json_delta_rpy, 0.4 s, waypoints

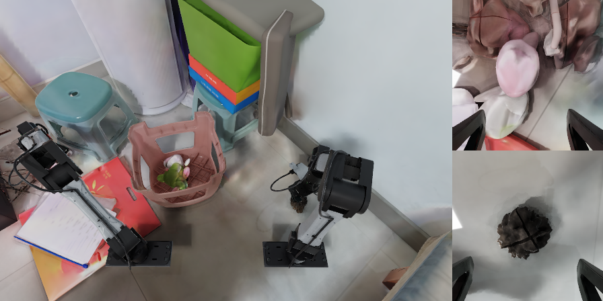R 236 -342 91, -1 -1 -100, 45 -89 0, 98. L 363 697 90, 11 31 -94, 93 -36 -1, 76. Camera -146 -14 1014, 53 -1 -85, 0 -100 2

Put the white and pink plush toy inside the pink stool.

{"right": {"position": {"x": -0.3, "y": -3.3, "z": -55.2}, "rotation": {"roll": 0.2, "pitch": 0.1, "yaw": -15.4}, "grip": 1.00}, "left": {"position": {"x": -0.1, "y": 0.0, "z": -0.1}}}
